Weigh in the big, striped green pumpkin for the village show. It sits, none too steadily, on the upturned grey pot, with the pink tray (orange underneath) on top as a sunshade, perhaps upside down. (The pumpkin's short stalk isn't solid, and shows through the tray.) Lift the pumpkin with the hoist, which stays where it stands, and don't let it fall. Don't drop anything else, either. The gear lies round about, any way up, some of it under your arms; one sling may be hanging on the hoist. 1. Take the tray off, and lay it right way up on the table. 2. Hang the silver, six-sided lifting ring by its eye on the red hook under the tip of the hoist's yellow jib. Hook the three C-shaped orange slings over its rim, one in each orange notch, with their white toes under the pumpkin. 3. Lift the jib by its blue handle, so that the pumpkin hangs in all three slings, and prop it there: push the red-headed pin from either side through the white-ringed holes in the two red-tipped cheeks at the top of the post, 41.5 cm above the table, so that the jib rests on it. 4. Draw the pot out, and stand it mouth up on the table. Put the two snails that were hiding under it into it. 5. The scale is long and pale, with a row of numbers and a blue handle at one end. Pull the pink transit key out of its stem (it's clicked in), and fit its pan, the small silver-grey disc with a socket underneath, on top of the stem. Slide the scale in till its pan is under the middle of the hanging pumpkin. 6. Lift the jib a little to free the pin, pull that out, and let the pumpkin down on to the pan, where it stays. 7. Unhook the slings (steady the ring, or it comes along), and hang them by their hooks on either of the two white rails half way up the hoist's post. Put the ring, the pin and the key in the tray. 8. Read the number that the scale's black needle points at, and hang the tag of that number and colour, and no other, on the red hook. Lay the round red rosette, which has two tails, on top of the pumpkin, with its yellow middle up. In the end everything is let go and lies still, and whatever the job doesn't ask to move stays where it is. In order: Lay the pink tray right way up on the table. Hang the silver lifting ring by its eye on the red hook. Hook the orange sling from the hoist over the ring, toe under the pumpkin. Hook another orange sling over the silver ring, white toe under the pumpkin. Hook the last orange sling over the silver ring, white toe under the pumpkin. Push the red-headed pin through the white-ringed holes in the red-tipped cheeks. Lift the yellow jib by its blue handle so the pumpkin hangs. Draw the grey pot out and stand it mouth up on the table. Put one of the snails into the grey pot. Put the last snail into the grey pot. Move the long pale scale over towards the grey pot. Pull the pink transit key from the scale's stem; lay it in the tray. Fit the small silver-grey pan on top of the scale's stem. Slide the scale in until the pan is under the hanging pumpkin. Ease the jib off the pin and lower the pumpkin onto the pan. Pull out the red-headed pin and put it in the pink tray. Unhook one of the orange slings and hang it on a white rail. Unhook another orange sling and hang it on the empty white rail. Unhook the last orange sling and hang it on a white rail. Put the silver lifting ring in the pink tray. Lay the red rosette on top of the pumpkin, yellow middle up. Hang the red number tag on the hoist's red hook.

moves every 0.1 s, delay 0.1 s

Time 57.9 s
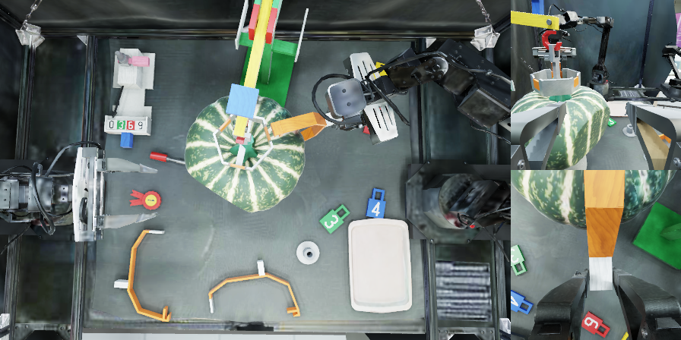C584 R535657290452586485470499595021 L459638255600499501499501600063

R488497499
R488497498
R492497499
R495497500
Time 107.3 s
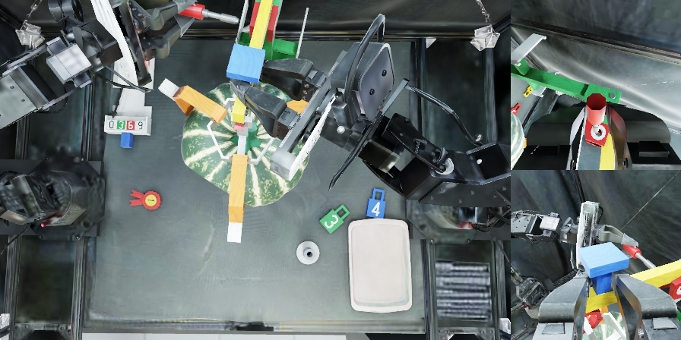C584 R493591288416511553554520582018 L478609319571529564492594466017

R504486501503500503490 L501487497503501498490
R504486502503500502490 L501487496503502498490
R503487501503500502490 L502487496503502498490
R503486501503499503490 L501487496503502498490
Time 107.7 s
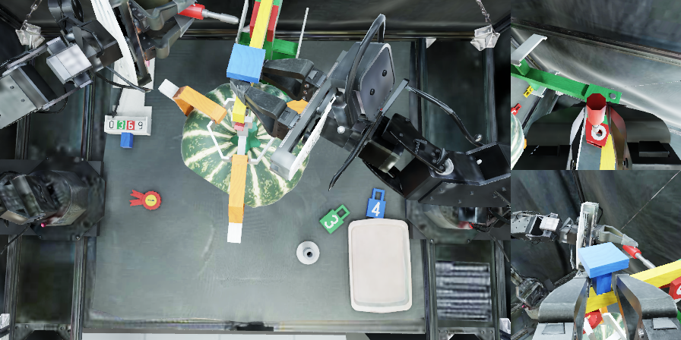C584 R493591288416511553554520582018 L478610319571530564492594466017

R504485502503500503490 L501486496503501498490
R504485502503500503490 L501487497503501498490
R504485502503500503490 L501486497503501497490
R504486502503500502490 L501486497503501498490
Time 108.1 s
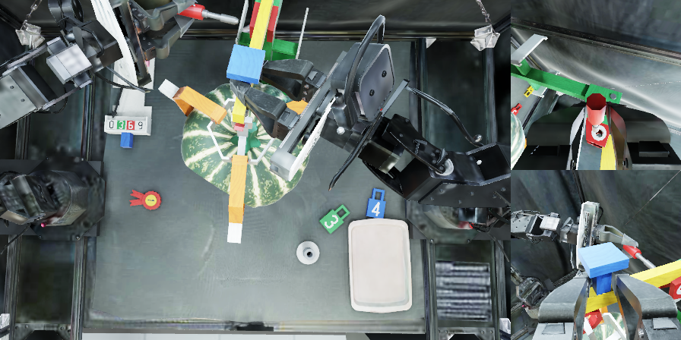C584 R493591288416511553554520582018 L478610319571530564491594466017

R503486502503499502490 L501486496503502498490
R503486502503500503490 L501487497503501498490
R504486503503500503490 L501485497504501498490
R504485503503500503490 L501486497504501497490
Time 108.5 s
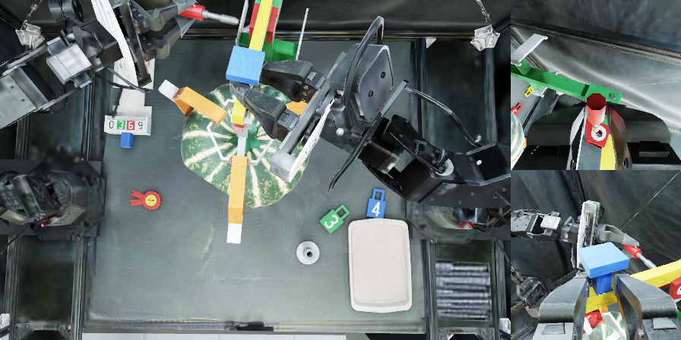C584 R493591287416511553554520582018 L478610319571530564491594466017

R504486503503500503490 L502486496503502497490
R504486502503500503490 L502487496503502498490
R504486503503500503490 L501487496503501498490
R504486503503500503490 L501488497503501498490
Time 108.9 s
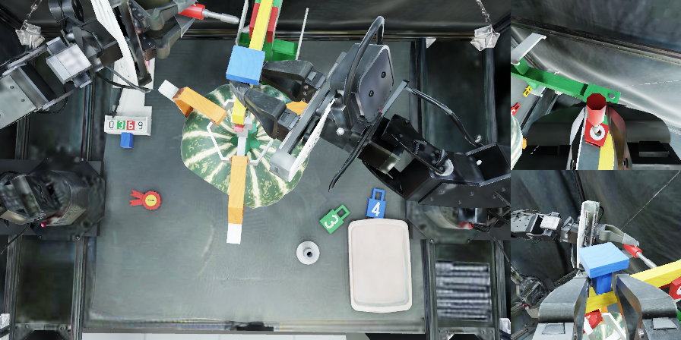C584 R493591287416511553554520582017 L478609319571529564492594466017

R504485503503500503490 L501488496503501498490
R504486503503500503490 L501488497503502498490
R504486503503500503490 L501487496503502498490
R504486503503500503490 L501488496503501498490
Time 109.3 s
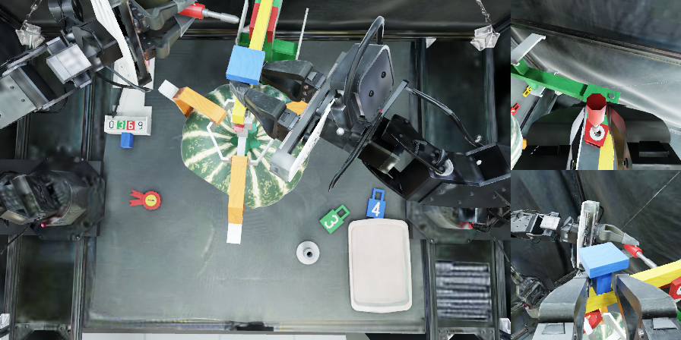C584 R493591287416511553554520582017 L478609319572529564492594466017

R504486503503500503490 L500488497503501499490
R504485503503500503490 L501489497503501499490
R504485503503500503490 L501487496503502498490
R504486503503500502490 L501487496503502498490
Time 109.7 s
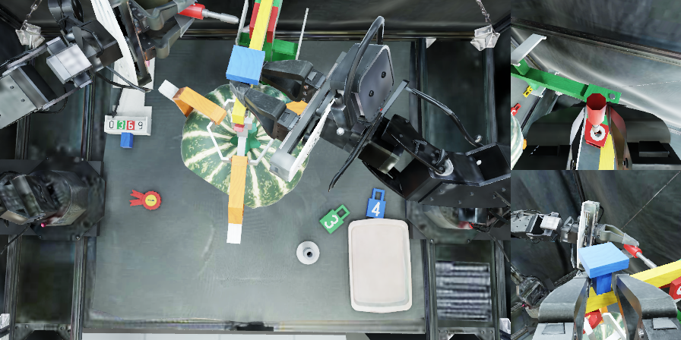C584 R493591287416511553554520582017 L478609319571529564492594466017

R504486503503500502490 L501487497503501498490
R504486503503500503490 L501487497503501498490
R504486503503500503490 L500487497503501498490
R504485503503500503490 L501487497503501498490
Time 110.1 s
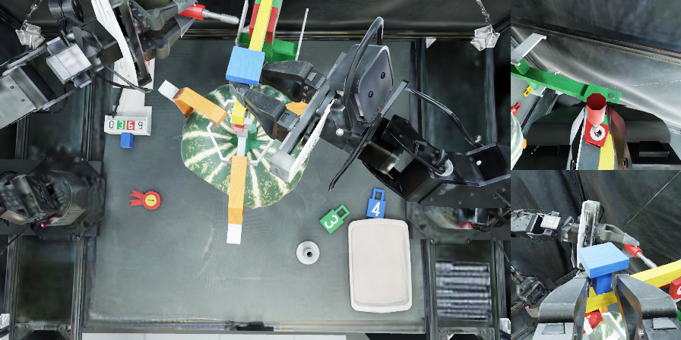C584 R493591287416511553554520582017 L478609319571529563492594466017

R504485503503500503490 L501488497503501498490
R504484500503500503490 L503486496503499498490
R502483497503500503490 L505486494502498498490
R502483498503500503490 L509486492503499499490
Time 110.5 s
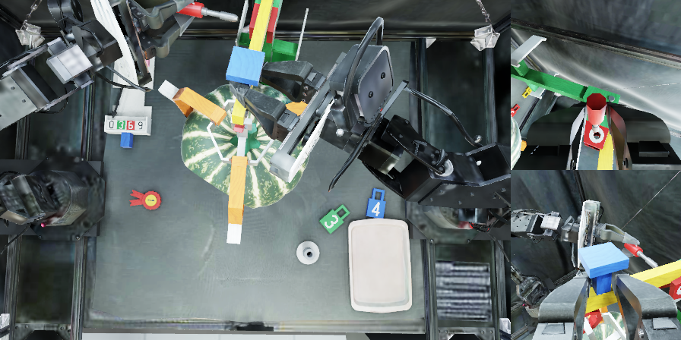C584 R493591287416511553554520582017 L478609320570530565493593465017

R503482500503500503490 L511485492503501499490
R503483500503500503490 L508486495503501498490
R502482500503499504490 L504485496503501498490
R502482500503500504490 L503485496503502498490
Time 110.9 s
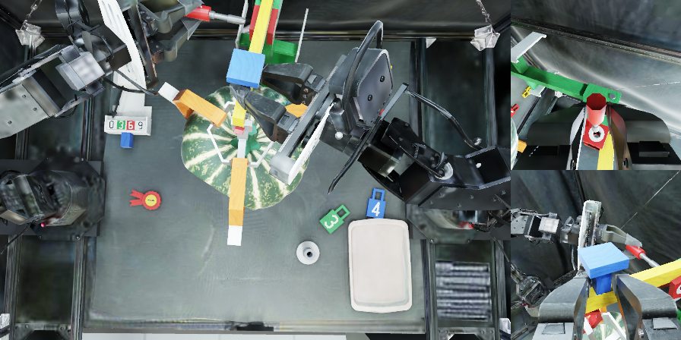C584 R493592287416511553554520582017 L480609319569530566493593465017

R502482500503499503490 L503486495503502498490
R502483500503499503490 L502485496504502497490
R503482500503499504490 L502489497503501498490
R502483500503500504490 L502492497
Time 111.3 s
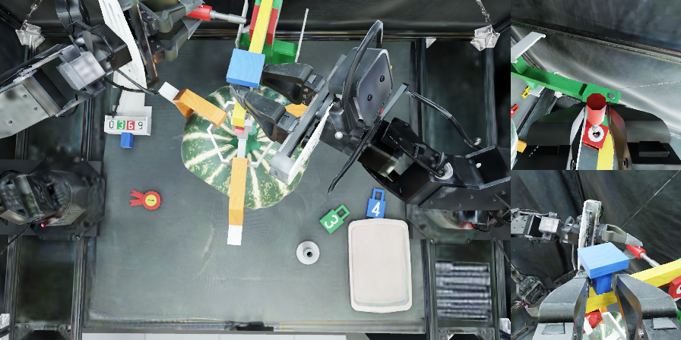C584 R493592287416512553555520582018 L480609319569530566493593465017

R502482500503500504490 L502496498501501500490
R503482500503499503490 L501499498
R503482500503499503490 L501499498501501500490
R503482500503499504490 L501497497
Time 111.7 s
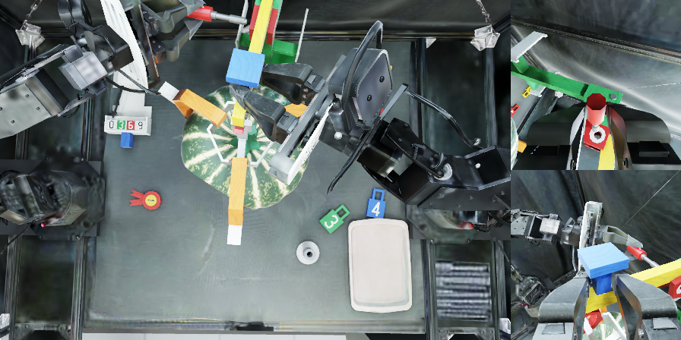C584 R493591287416511554555520581018 L481610319569531566493593464017

R503483501503499504490 L500495498
R502483500503499503490 L501493498
R503483500503499503490 L501492497
R502482500503499504490 L501493498
R502482500503499504490 L500492497
R502482500503499504490 L500492498
R502482500503499504490 L501491498
R503482500503499504490 L500492497
R502482500503499504490 L500492497
R502482500503499504490 L500492497
R503483500503499504490 L500492497
R503483500503499504490 L500492497
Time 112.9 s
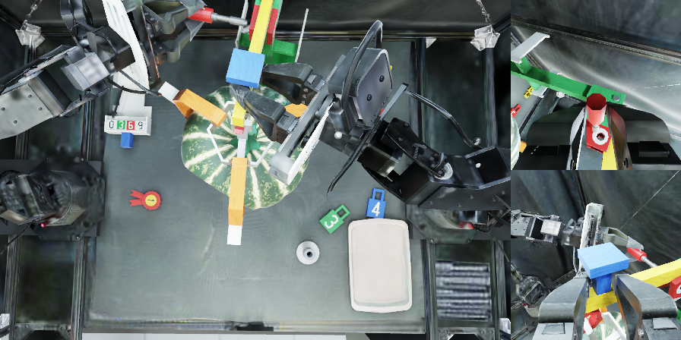C584 R493591287416512553555520581018 L481611319569532566492593464017

R502482500503499504490 L501492497
R502482500503499504490 L500493498
R502482500503499504490 L500493497
R502482500503499504490 L500493498
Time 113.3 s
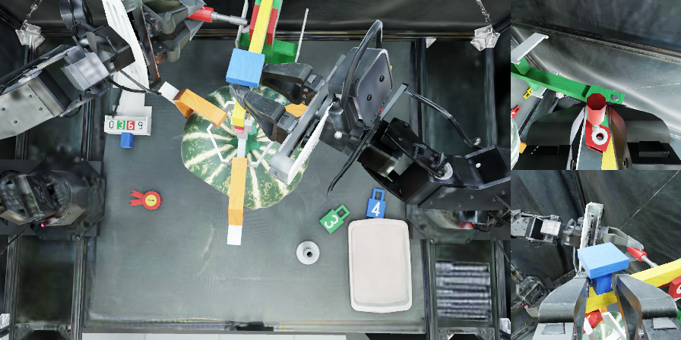C584 R493591287416512553555520581018 L481611319569531566492593465017

R503482500503499504490 L500494498
R503484500503499503490 L500494498
R502484498503499503490 L500494498
R503484499503499503490 L499494498
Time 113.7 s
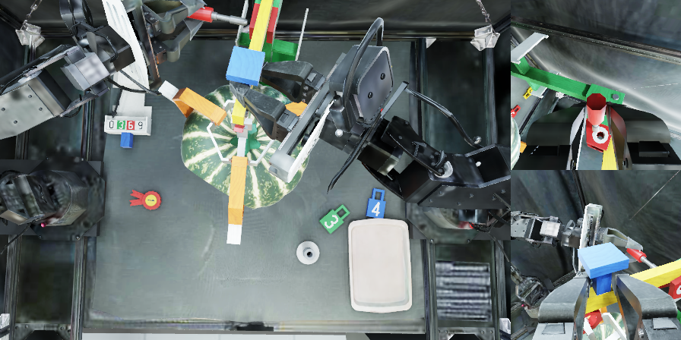C584 R493591287416511554555520581018 L481611319569531566492593465017

R502485498503499503490 L500494498
R502485498503499503490 L500495499
R502485498503499503490 L500494498
R502485498503499503490 L500494498
R502485498503499503490 L500494498
R502485498503499503490 L500494498
R502485497503499502490 L500494498
R502486497503499502490 L500494498
R502485497503499503490 L499494498
R502486497503499502490 L500494498
R502485497503499502490 L500496498
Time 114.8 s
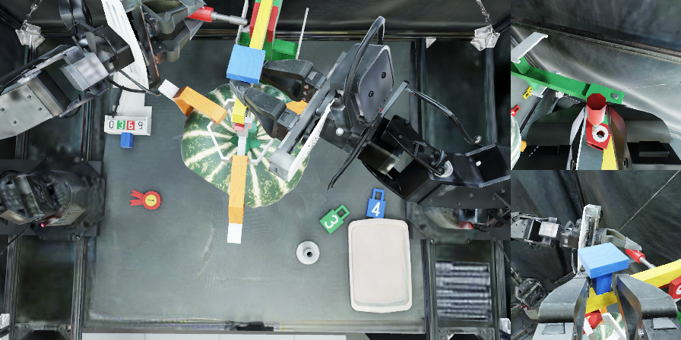C584 R493591288416511554555520581018 L481610319569531566492593465017

R502485497503499503490 L500496499
R502485497502499503490 L500496499
R502486497503499502490 L500496499
R502486497503499502490 L500496499
R503484498503499503490 L502495500
R503482496502499503490 L504495501
R503483496503499502490 L503496500
R502483496502499503490 L502500500
R502483497503499503490 L502502500
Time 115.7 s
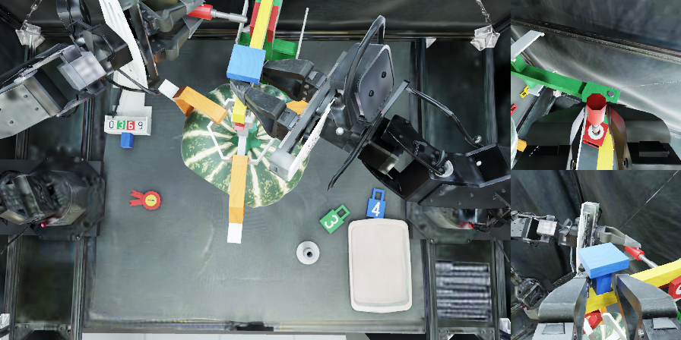C584 R494591288417511554555520581018 L481609319569529566493594465017

R502484496503499503490 L502501500
R502483497503499503490 L502501500
R502484497503499503490 L502501500
R503483497503499503490 L502501500
R502483496503499503490 L502501500
R502483496503499503490 L502501500
R502483496503499503490 L502502500
R502484497503499503490
R503483496503499503490
R503483497503499503490
R502483496503499503490
R502483496503499503490
R502484496503499503490
R502483496503499503490
R502483496503499503490
R502483497503499503490 L503499499499501500490
R503483496503499503490 L506500498
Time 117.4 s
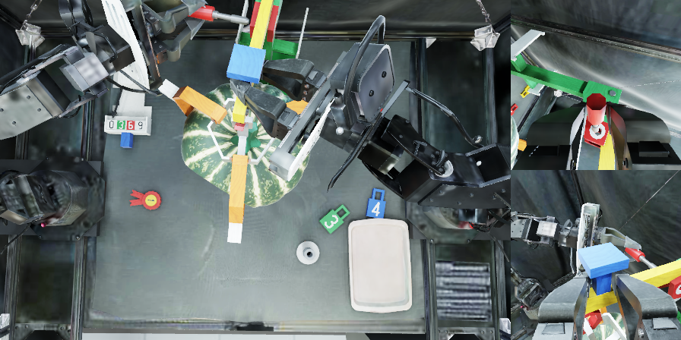C584 R494591288417511554555520581018 L481609318569530566493593465017

R503483496503499503490 L507500498
R502483497503499503490 L508500497
R503483497503499503490 L509500497
R503483496503499503490 L506500497
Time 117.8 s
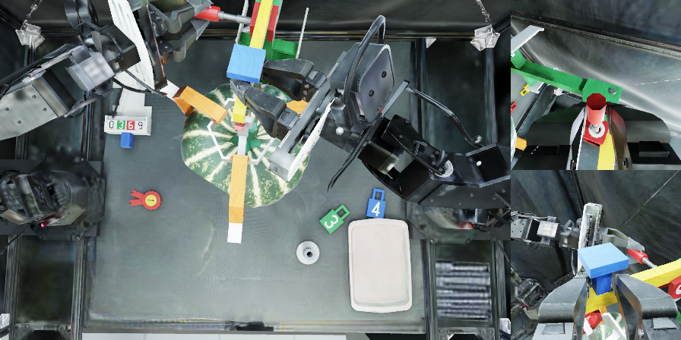C584 R494591288417511554555520581018 L484609318569530565493593464017

R502483497503499503490 L502500498
R502483497503499503490 L500501500501500500490
R503483496503499503490
R503483496503499503490
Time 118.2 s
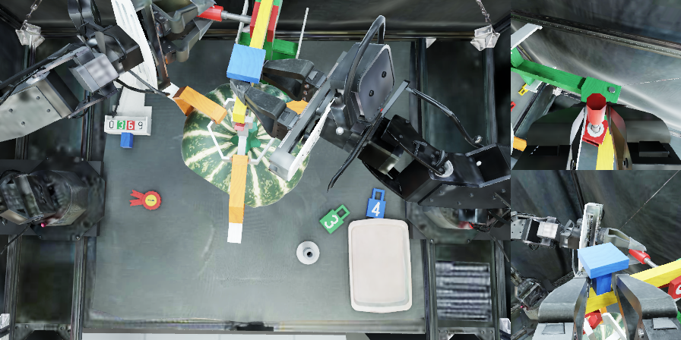C584 R494591288417511554555520581018 L484608318569530566493593465017

R502484496503498503490 L500503499
R502484497503499503490 L500503499
R502483496503499503490
R502483496503499503490 L499502500
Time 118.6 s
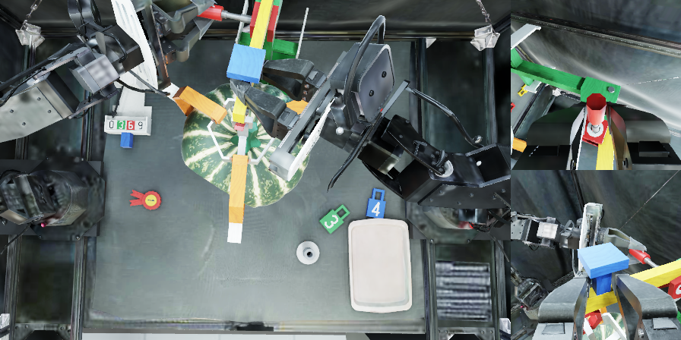C584 R494591288417511554555520581018 L484608318569529566493594466017

R503483496503499503490 L499502500
R502484497503499502490 L499502500
R502483497503499503490 L499502500
R502484496503499503490 L499502500
R502483496503499503490 L498502500
R502484497503499503490
R503483497503499503490
R503483497503499503490 L499502500
R502484496503498503490 L499502500
R502484497503499503490 L499502500
R502484496503499503490
R502484496503498503490 L504502498
R502483496503498503490 L509504496
R502484496503499503490 L512503495
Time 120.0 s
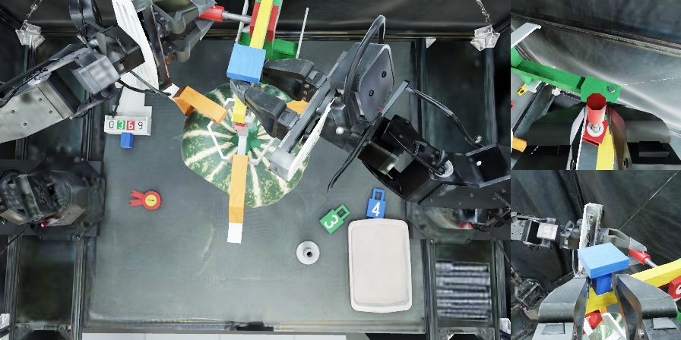C584 R494591288417511554555520581018 L485609318569529566494594465017

R502484495503499503490 L513503495
R502483496503498503490 L513502495
R502483496503498503490 L514502495
R503483496503499503490 L514502495
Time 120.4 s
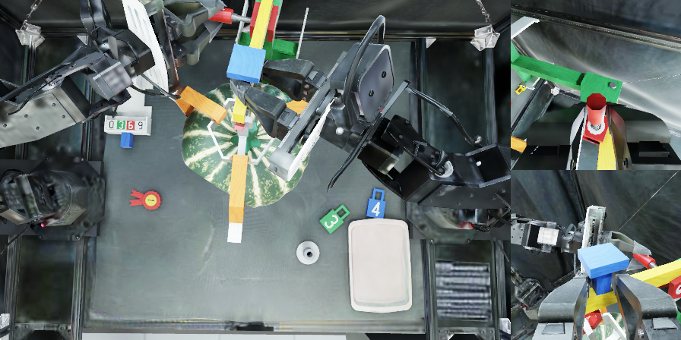C584 R494591288417511554555520581018 L488609317569529566494594465017

R502484496503499503490 L513502495
R503483497503499503490 L511502496
R503483497503499503490 L510501496
R503483497503499503490 L510501496
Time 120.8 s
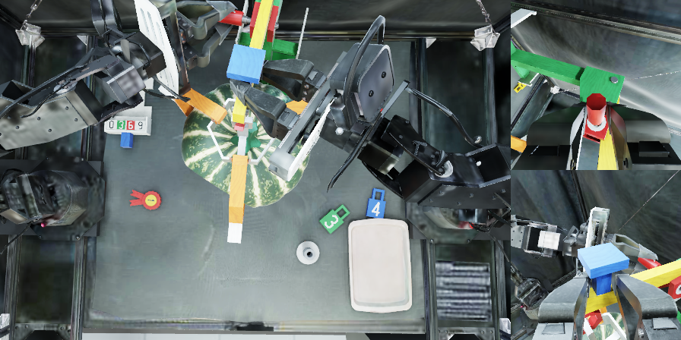C584 R494591288417511554555520581018 L492609316569529566494594465017

R503483497503499503490 L511502496
R503483497503499503490 L509502496
R503483497503499503490 L505502497
R503483497503499503490 L502502499
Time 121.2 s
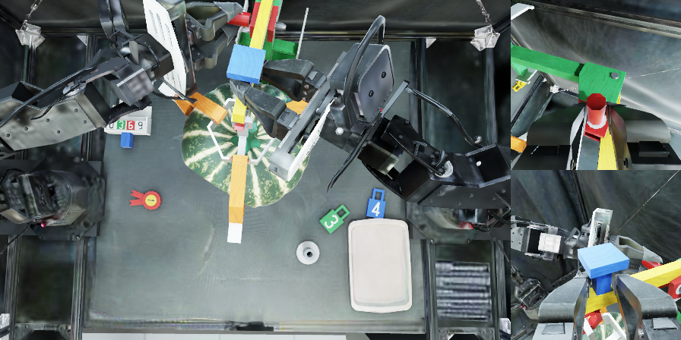C584 R494591288417511554555520581018 L494609316569529566494594466017

R502485497502499503490 L502502499
R502485497502499503490 L502501499
R502486497502499502490 L501502500
R502487497502499502490 L501503500
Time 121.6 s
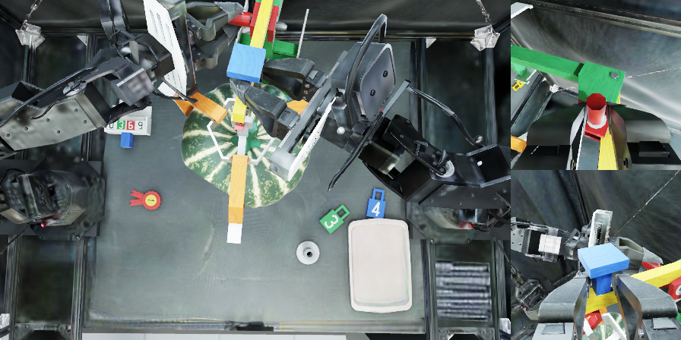C584 R494590288417510554555520581018 L494608316570528566494594466017

R502488496502499502490 L501503499
R502489497502499502490 L500504500
R501489496502499502490 L501503500
R502489497502499502490 L501503500
R501489496502499502490 L500504500
R502489497502499502490 L501504500
R502489497502499502490 L501504500
R502489497502499502490 L501504500
R502489497502499502490 L501503500
R502489497502499502490 L501504500
R502489497502499502490 L501503500
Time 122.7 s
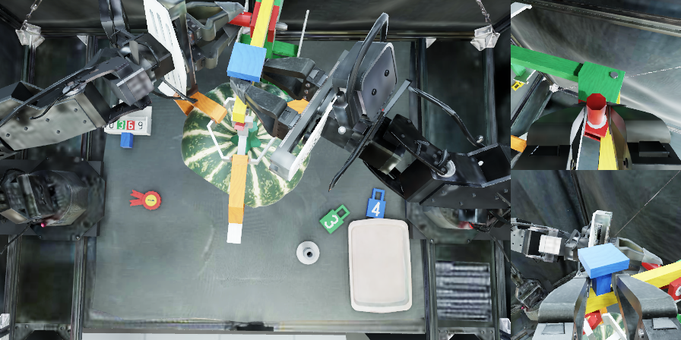C584 R494590288417510554555520581018 L494608316570528566494594466017

R502489497502499502490 L501502500
R502489497502499502490 L500503500
R501492496503499502490 L501503500
R501495496504498502490 L500503500
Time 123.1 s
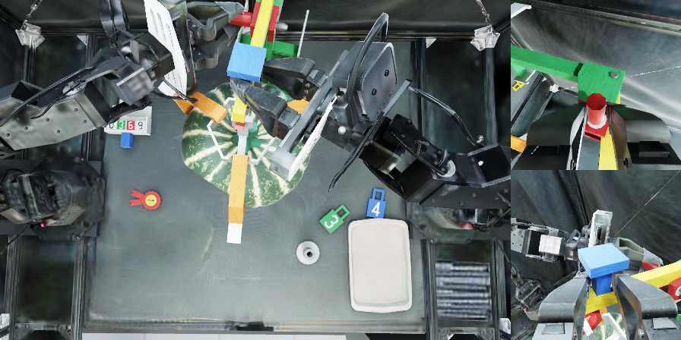C584 R494590288417510554555520581018 L494608316570528566494594466017

R500500496505498501490 L500503500
R499505495505498500490 L500503500
R501507495504498499490 L500503500
R501511495503498499490 L500503500
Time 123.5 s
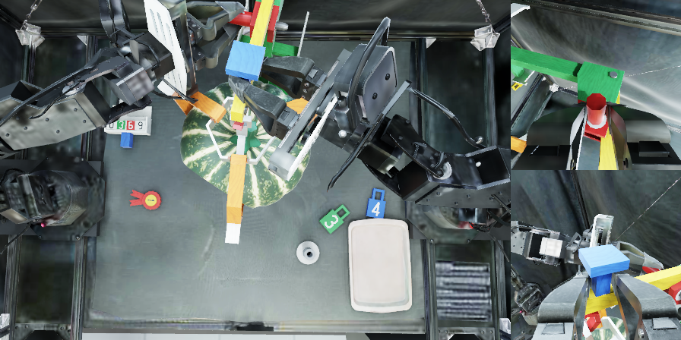C584 R493589288416506554555518582018 L495608315570528566494594466017

R501511495 L500504501
R502513496502499498490 L500504501
R502515497 L499503502
R502516497 L500504502
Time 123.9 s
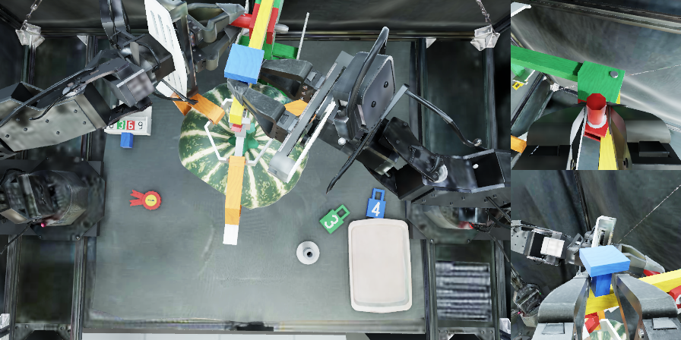C584 R493589287416503553553516583018 L495608315570529565494594466017

R501519498501500497490 L500504502
R500522498501500496490 L499504502
R500522498500500496490 L499504502
R500522499500500495490 L499503503
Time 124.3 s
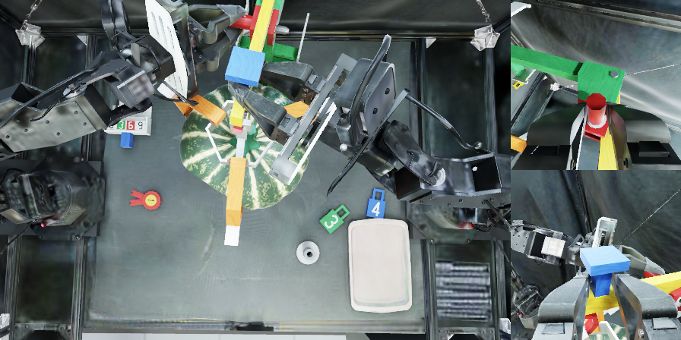C584 R493590287415501553553514584018 L495608314570529565493594466017

R500521499499500496490 L498502504
R500521499498501496490 L499503504
R500521500498501496490 L498502504
R500521500498501495490 L499502504
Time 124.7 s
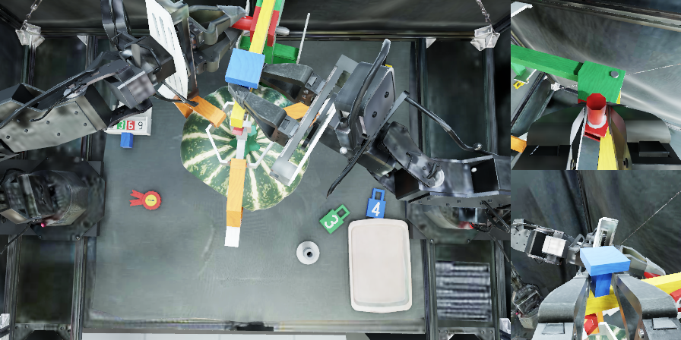C584 R493590286415501553552513584018 L495608314570529565493594466017

R500520500498501495490 L498502504
R500521500498501495490 L499502504
R500520500498501496490 L499503504
R500520500498501496490 L498502504
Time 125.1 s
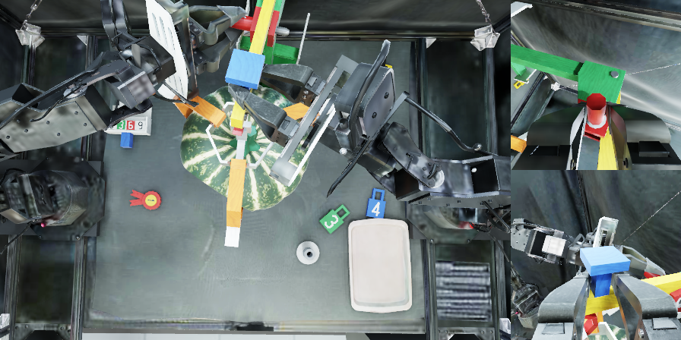C584 R493590286415501553552513584018 L495608314570529565493594466017

R500520500498501496490 L498502504
R500520500498501496490 L498502504
R500519500498501496490 L498502504
R500520500498501496490 L498502504
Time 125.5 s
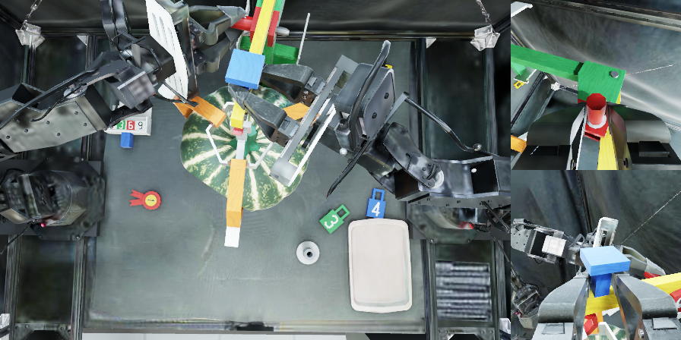C584 R493590286415500553552513584018 L495608314570529565493594466017

R500520500498501496490 L498503505
R501514502498501496490 L498502504
R501509504497501495490 L498502504
R500510504497501495490 L498502504
R500510504497501497490 L498502505
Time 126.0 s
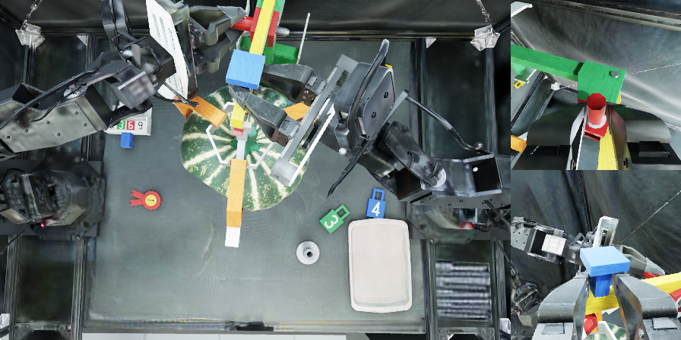C584 R493590286415502552552512584018 L495608314570529565493594466017

R500510503498501498490 L498502504
R500510504 L498502504
R500510503 L498502504
R500510503 L498502504
R500510503 L498502504
R500510503 L498502504
R500510503 L498502504
R500509503 L498501504
R500509503 L498502504
R500509503 L498502504
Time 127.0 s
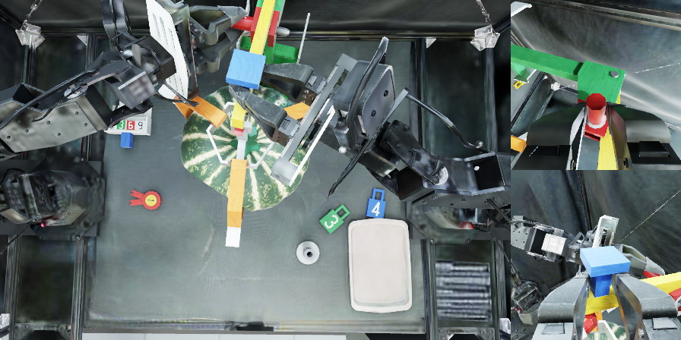C584 R493590286415503552552512584018 L495608314570529565493594466017

R500508502 L498502504
R500507502 L498502503
R500506502 L498501503
R500506503 L499502502
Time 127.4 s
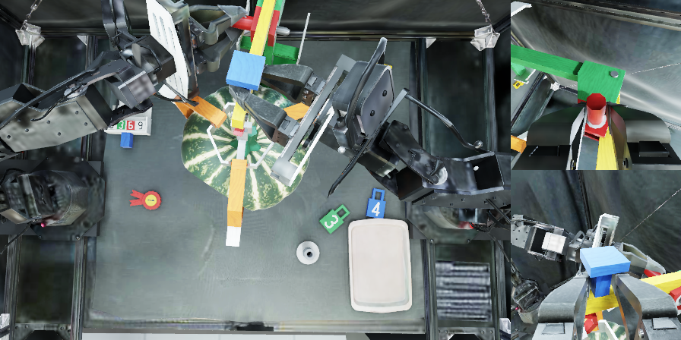C584 R493590286415504552552512584018 L495608314571529565493594466017

R500505502 L499502502
R500506502 L499502502
R500506502 L498501502
R499508501 L498502503
R500508501 L499502502
R500509500 L498501502
R499510500 L499502502
R499509500 L499502502
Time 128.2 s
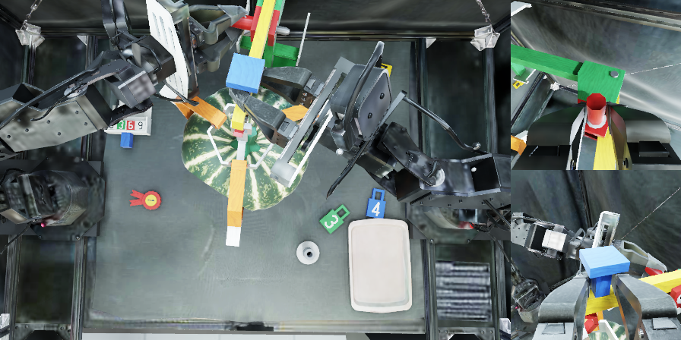C584 R493592286415504552552512584017 L495608314571529565493594466017

R500509501 L498501502
R500509500 L499502502
R500508500 L499502502
R499510499499501499504 L499502502
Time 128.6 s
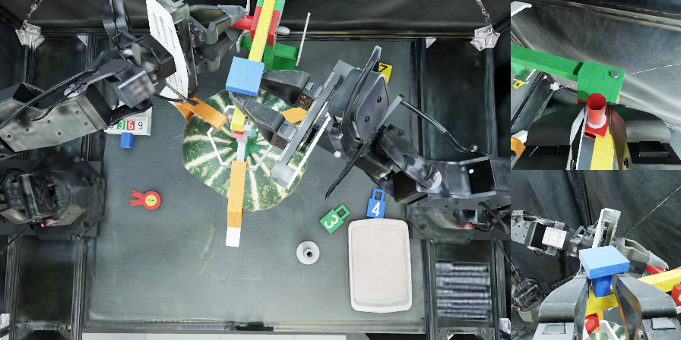C584 R493593286415504552552512584017 L495608314571529565493594466017

R500509500 L499502502
R500509500499501499490 L498501502
R500508500 L498501502
R500507500499500499504 L498501502
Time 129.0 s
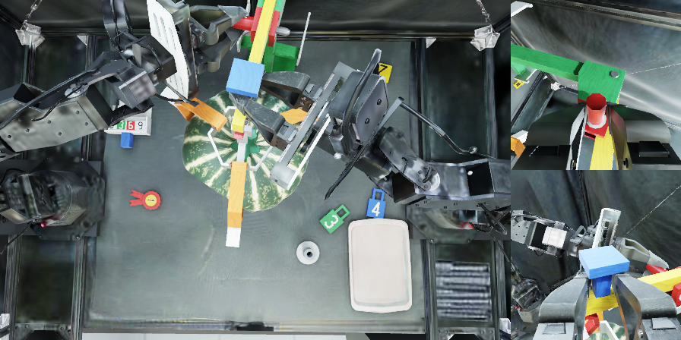C584 R493593285415503552552512584017 L495609314571529565493594466017

R499508501 L498501503
R499508501499501498490 L498501503
R499507501 L498501503
R499508501499501498504 L498501503
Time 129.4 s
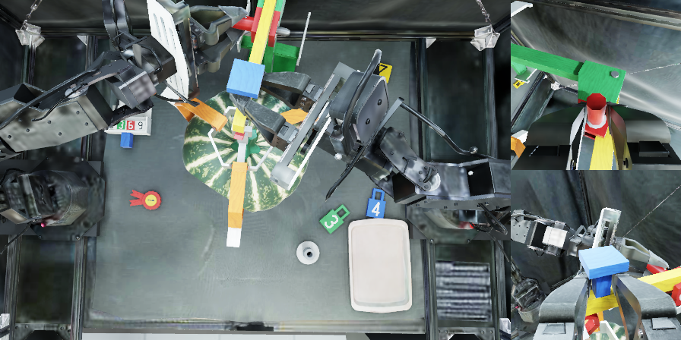C584 R493593285415503552552513584017 L495609314571529565493594466017

R499507501 L498501502
R499507501 L498501502
R499506501499501499490 L498500502
R499507501 L498500503
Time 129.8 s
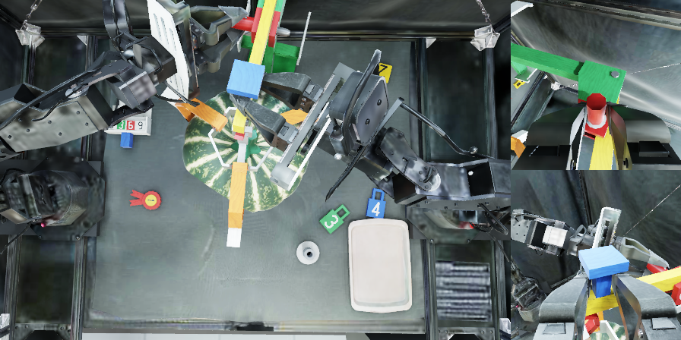C584 R493593285415504552552513584017 L495609314571529565493594466017

R499507501499501499504 L498500503
R499506501 L498500503
R499507501500501499490 L497499503
R499506501 L498500503
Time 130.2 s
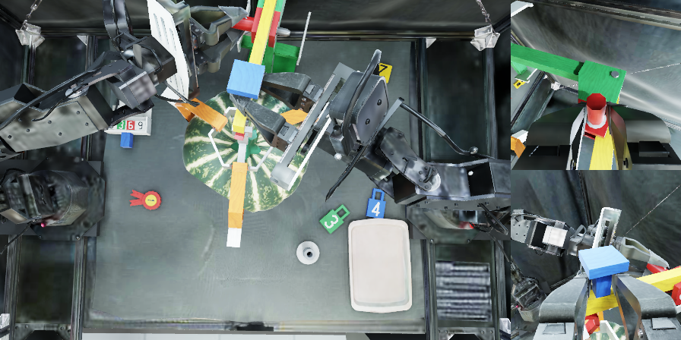C584 R493593285415503552552513584017 L495609314571529565493594466017

R499507501500501498504 L497499503
R499507502 L498500503
R499506501 L498500503
R499506501499501499490 L498500503
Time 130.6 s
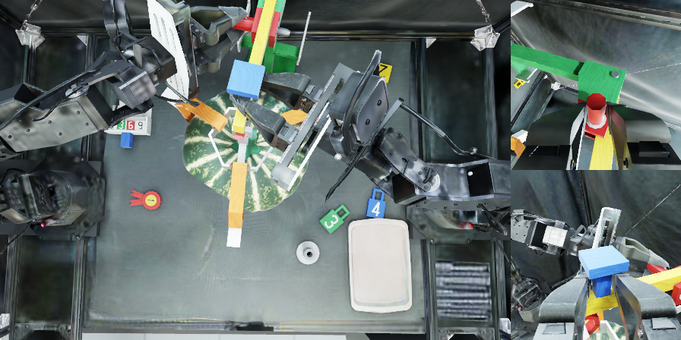C584 R493593285415503552552513584017 L495609314571529565493594466017

R499506501 L498499502
R499506501499501499504 L498499503
R499504501 L498500503500499501524
R499503501 L498501502500499501524
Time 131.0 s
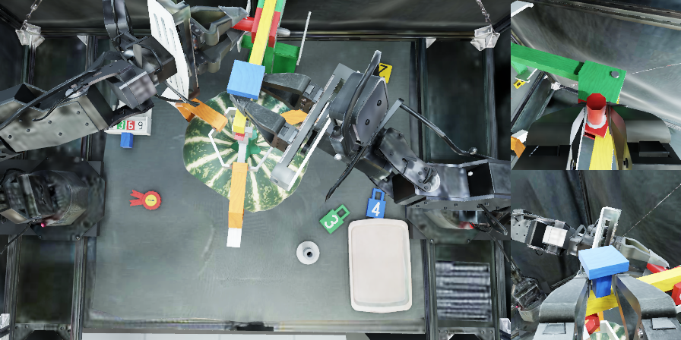C584 R493593285415504552552513584017 L495609314570529565493594466020

R499502503500501499530 L498498501500499500517
R499502503500501499530 L502493494
R499504502500501499519 L502492492
R498506502 L503491492501502498500
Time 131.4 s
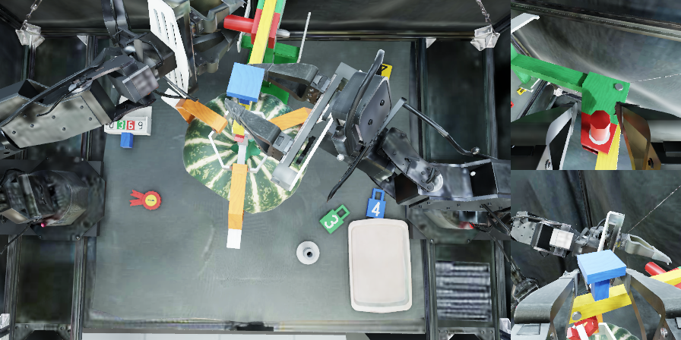C584 R494592285415503552552512584044 L494611317568531567492593464039

R496509500 L503491492501503498500
R495511500 L503491492501503498500
R495511500 L502490492501502498500
R495511500 L493486482502502498500
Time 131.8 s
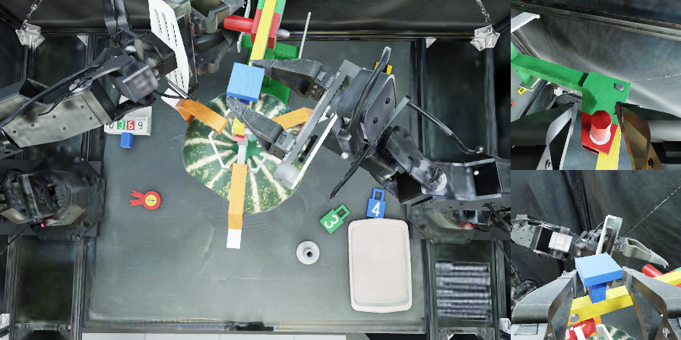C584 R494592286415502553553512584045 L494611317568531566492593464039

R495511500 L486480473502503497500
R495511500 L488477472502504496500
R503510494 L488478472501504497500
R510508490 L487482474501503497500
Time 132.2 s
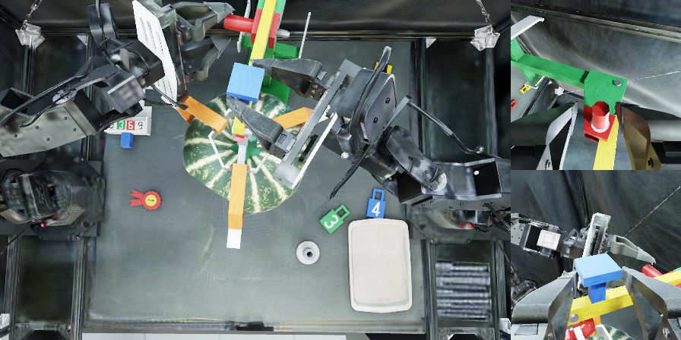C584 R494591286415502553553512584045 L490610314567531567492593464039

R514508487 L486482474501503497500
R509509490 L492485478501503498500
R506511491499499497500 L497486485501503497500
R504512490499499497500 L500489489501503498500
